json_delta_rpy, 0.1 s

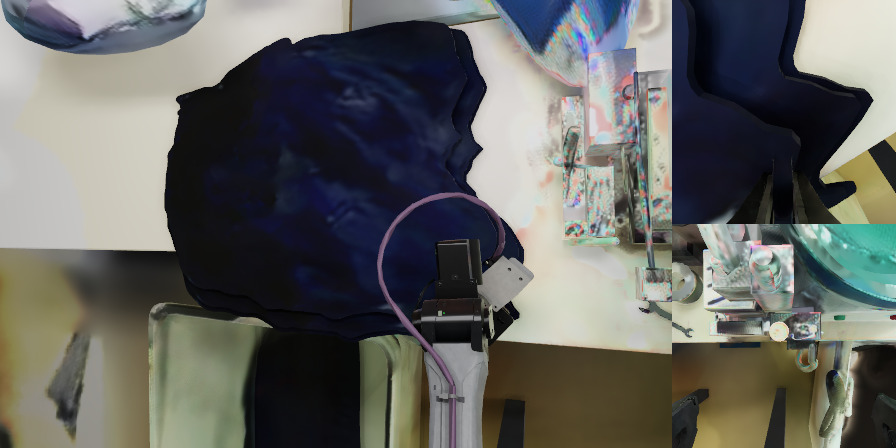R 271 -279 316, 48 1 -88, 0 -100 -1, 90. L 370 273 66, 0 0 -100, -66 -75 0, 9. Camera 440 191 875, 7 38 -92, 2 -93 -38

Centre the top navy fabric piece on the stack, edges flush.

{"left": {"position": {"x": -3.2, "y": -3.8, "z": -0.8}, "rotation": {"roll": -0.1, "pitch": 0.1, "yaw": 0.1}, "grip": 0.00}}
